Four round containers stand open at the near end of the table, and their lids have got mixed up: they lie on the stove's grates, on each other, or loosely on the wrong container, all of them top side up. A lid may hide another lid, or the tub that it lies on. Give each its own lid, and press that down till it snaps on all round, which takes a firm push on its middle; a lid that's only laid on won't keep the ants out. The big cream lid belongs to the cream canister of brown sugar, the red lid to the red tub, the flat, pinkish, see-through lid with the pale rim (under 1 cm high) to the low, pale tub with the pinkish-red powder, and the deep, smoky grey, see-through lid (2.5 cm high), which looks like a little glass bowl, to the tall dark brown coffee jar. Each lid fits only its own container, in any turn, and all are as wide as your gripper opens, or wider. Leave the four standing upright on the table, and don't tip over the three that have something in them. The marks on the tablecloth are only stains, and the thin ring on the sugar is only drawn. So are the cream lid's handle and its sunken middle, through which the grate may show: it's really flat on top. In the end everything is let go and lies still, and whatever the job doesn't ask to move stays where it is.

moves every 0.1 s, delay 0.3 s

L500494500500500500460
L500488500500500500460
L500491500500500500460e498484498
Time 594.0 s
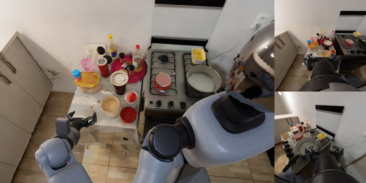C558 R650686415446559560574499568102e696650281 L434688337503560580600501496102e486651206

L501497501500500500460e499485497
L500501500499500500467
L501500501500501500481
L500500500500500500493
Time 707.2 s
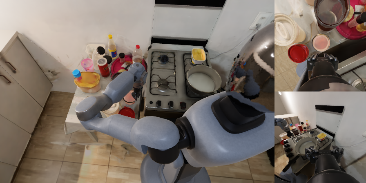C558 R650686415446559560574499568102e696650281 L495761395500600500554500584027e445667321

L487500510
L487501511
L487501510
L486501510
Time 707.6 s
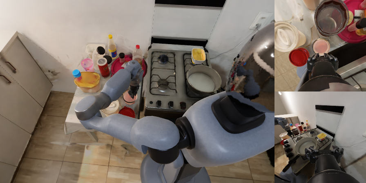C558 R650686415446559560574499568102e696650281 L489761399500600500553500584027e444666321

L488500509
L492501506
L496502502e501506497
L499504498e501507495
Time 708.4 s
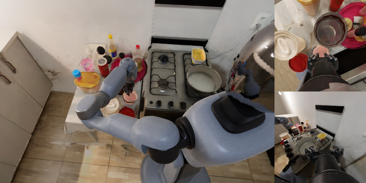C558 R650686415446559560574499568102e696650281 L483762403500600500553500585027e445667322

L500505495
L499506494
L499508493
L499508493
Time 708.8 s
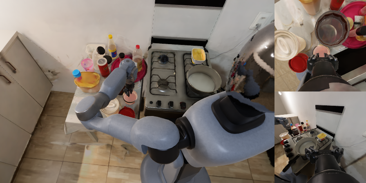C558 R650686415446559560574499568102e696650281 L483762402500600501553499585027e445667321

L499508493
L499507493
L499507493
L499508493
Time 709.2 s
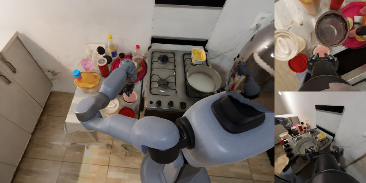C558 R650686415446559560574499568102e696650281 L483762402500600502553499585027e445667321

L499508493
L499507493
L499507493
L499508493
L499508493
L499507493
L499507493
L499508493
L499508493
L499505495499500500540
L499503496499500500540
L498501496498500501540
L499499499498500500540
L504496500499500500532
L505495497500500500519
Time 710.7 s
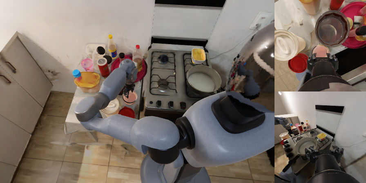C558 R650686415446559560574499568102e696650281 L483763402500600501553499585069e445667321

L509497495500500500506
L508500494
L509501493
L509502492
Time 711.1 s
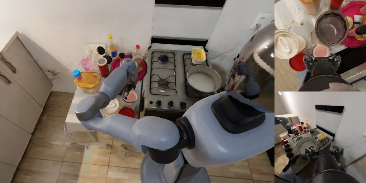C558 R650686415446559560574499568102e696650281 L484761401500600501553500585101e445667321

L509502492
L508502492
L504502494
L503504495
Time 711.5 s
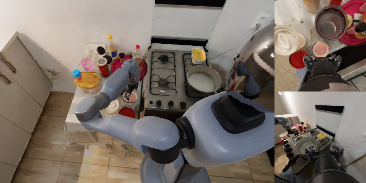C558 R650686415446559560574499568102e696650281 L488761399500600501553499585101e445667320

L503505495
L505506495
L503506497
L502506498
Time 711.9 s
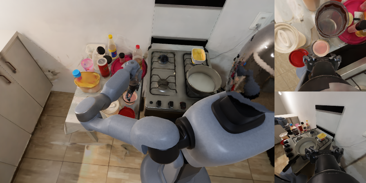C558 R650686415446559560574499568102e696650281 L490761398500600500553500585101e445668320

L501507498
L501507498
L500505498
L500503499
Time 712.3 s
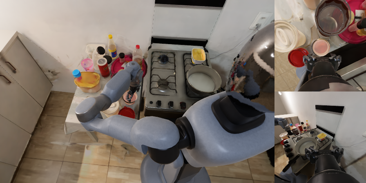C558 R650686415446559560574499568102e696650281 L490763398500600501553499585101e445668320

L500502499
L500502499
L501502499
L500502499
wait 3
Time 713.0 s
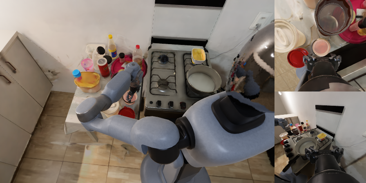C558 R650686415446559560574499568102e696650281 L491764397500600500553500585101e445669320

hold
L499502498
L499503497
L497505498
L497505501
L497503501
L498503501
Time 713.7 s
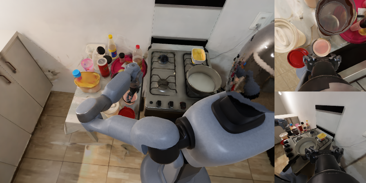C558 R650686415446559560574499568102e696650281 L490765397500600500553500585101e445669320

L499503501
L498504501
L498504502
L498504502
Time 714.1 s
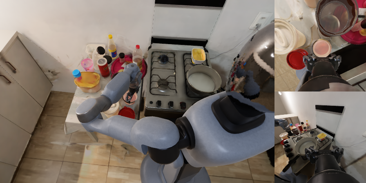C558 R650686415446559560574499568102e696650281 L489767397500600500553500585101e445670320

L499502500
hold
hold
hold
